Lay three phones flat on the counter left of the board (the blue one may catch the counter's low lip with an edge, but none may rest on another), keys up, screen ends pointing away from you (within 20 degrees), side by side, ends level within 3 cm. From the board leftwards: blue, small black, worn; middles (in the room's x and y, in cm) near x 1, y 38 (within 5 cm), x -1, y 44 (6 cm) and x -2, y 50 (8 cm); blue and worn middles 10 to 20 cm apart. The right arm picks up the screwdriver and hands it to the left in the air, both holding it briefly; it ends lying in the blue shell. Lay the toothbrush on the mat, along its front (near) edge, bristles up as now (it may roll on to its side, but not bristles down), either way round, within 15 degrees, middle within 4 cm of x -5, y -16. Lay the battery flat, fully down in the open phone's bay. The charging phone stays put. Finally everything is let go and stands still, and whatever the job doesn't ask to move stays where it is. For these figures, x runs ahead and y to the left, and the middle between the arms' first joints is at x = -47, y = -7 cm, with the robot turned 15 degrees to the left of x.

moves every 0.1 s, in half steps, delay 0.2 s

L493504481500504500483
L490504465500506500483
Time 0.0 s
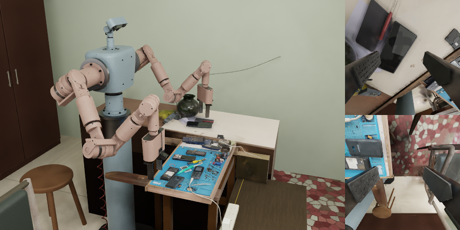C520 R479691575501600499465499406082e431658572 L549695772499600502538502407082e501661764

L483508447500512500494
L478510433499516498500
L470514415499522498500
L465516402500526500500
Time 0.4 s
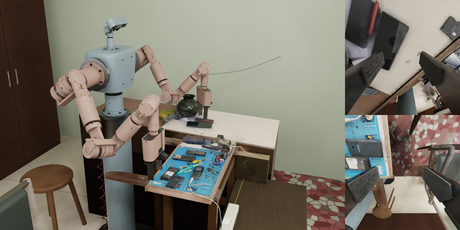C520 R479691575501600499465499406082e431658572 L545696761499600502529502404067e497662760

L462518395500530500500e474516492
L463518392500534500500
L464518398500532500500
L466518406500526500500
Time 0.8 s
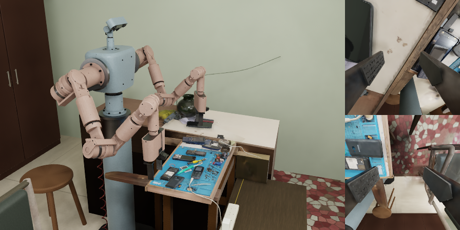C520 R479691575501600499465499406082e431658572 L538700740500600502508502400066e491664755

L474516422500522500500
L479512435499518498500
L484508450499512498500
L489508464500508500500
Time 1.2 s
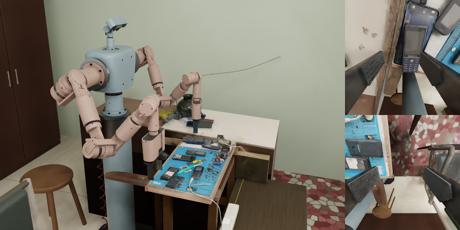C520 R479691575501600499465499406082e431658572 L531703722500600501492501400066e490665754

L496504482e513498508
Le512500510
L503498503
L505498502
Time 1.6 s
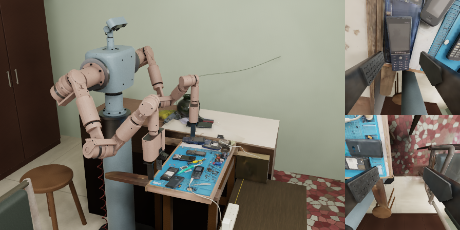C520 R479691575501600499465499406082e431658572 L529705717499600502488501401066e491664755

L505500502
L503500503
hold
hold
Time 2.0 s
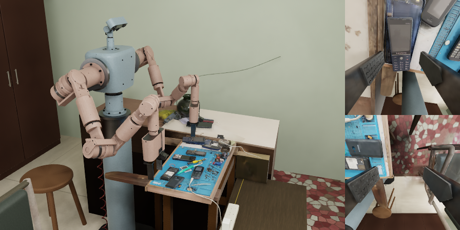C520 R479691575501600499465499406082e431658572 L529705717499600502488501401066e491665755

hold
L503516501
L506532504500498500500
L506542504
L503548503e516518545
L501538504e523512547
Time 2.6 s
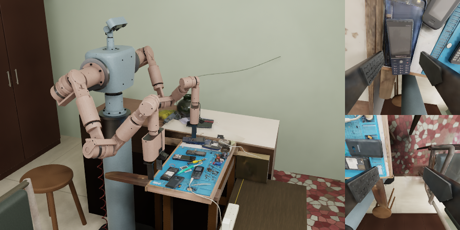C520 R479691575501600499465499406082e431658572 L531709717500600501489501401066e492666758

L503526508
L501512502501500497479
L498504501499500498479e506502511
L500502500500500500491e508500510
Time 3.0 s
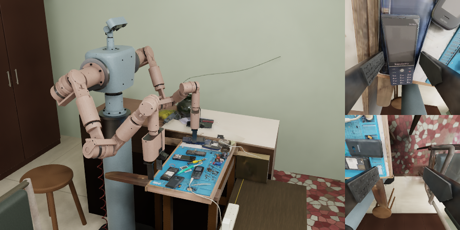C520 R479691575501600499465499406082e431658572 L531715718500600501489501401054e494668764

L503500501500500500494
L500500500500500500494
L500500500500500500494
L500488500500500500504
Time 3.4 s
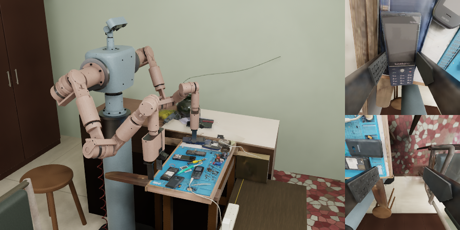C520 R479691575501600499465499406082e431658572 L531715718501600501490501401052e494668764

L500476500
L503464501
L507452502e541474509
L517460507e550472522
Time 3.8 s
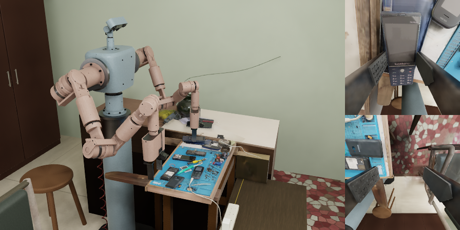C520 R479691575501600499465499406082e431658572 L531712718501600502490502401052e497667765

L529474515
L517488511
L505494502
hold
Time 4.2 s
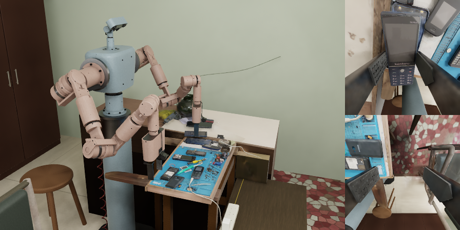C520 R479691575501600499465499406082e431658572 L535705719501600501490501401052e502663766

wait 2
L516498509500502500500
L531496516500506500500
L550492527500510500500
L562490531500512500500e552466543
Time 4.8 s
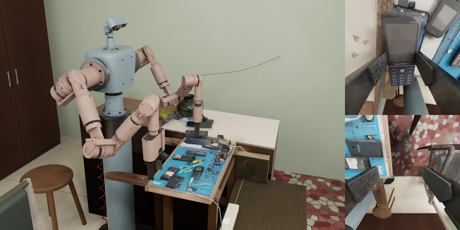C520 R479691575501600499465499406082e431658572 L537705721501600501487501401052e506661769

L578490540500514500500e558458549
L590488549502520499500
L597492552502520499500
L605496556500522500500
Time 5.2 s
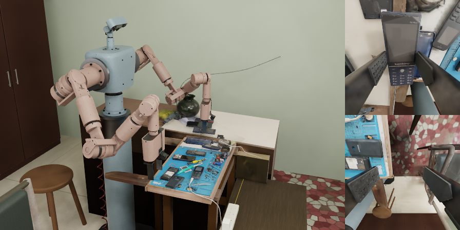C520 R479691575501600499465499406082e431658572 L552703729500600501474501404052e515654777

L602502555500520500500
L594504549500516500500
L573522538500510500500
L555538529
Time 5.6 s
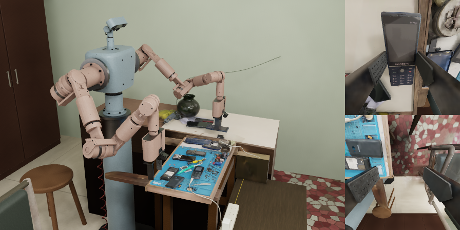C520 R479691575501600499465499406082e431658572 L573704739500600501457501410052e524644783

L527542516
L508544506
L503534501
L500522500
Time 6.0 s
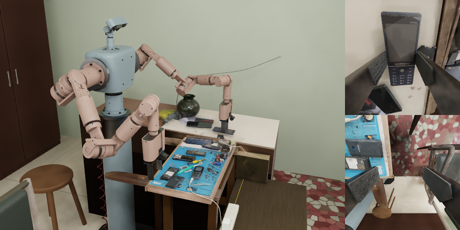C520 R479691575501600499465499406082e431658572 L580712743500600500457500410052e526640785

L500510500
hold
hold
hold
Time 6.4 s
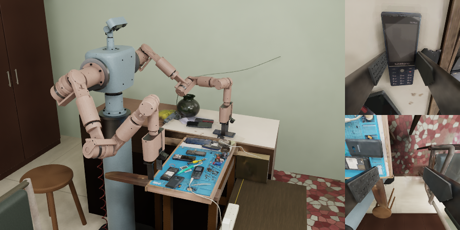C520 R479691575501600499465499406082e431658572 L580715743500600500457500410052e525641785

L500500500500502500514
L500500500500502500508
hold
hold
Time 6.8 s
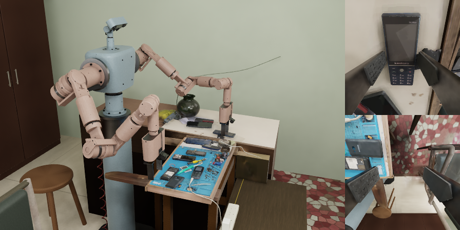C520 R479691575501600499465499406082e431658572 L580715743500600501456500410061e525641785

hold
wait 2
L499480498
L499458496
L489448474
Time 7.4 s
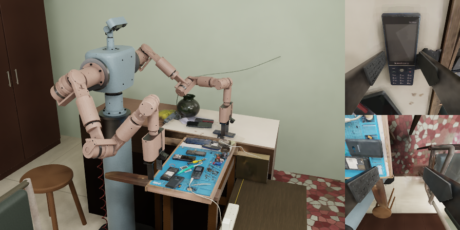C520 R479691575501600499465499406082e431658572 L580715743499600501456501410060e526641784

L477444455
L462460424500506500500
L450476403500510500500
L441486389499510498500
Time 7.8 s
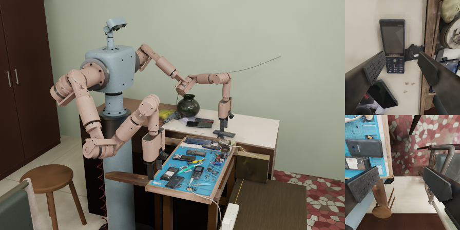C520 R479691575501600499465499406082e431658572 L576704735500600501455501411060e525638778

L441490387499512498500
L442498391500512500500
L446502396500508500500
L454506412498508501500
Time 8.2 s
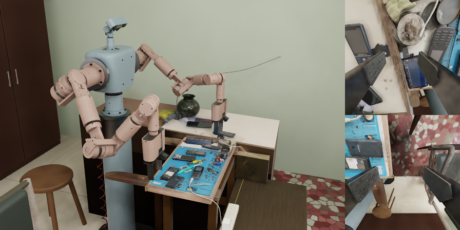C520 R479691575501600499465499406082e431658572 L563703712500600501449501414060e521636765

L461510427498508501500
L470510447
L476506458
L487502477e502482489
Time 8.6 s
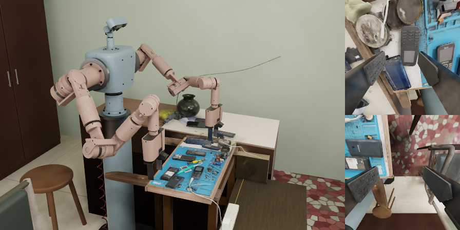C520 R479691575501600499465499406082e431658572 L555705696500600500445500416060e517633754

L497500492e507486502
L503500503
hold
hold
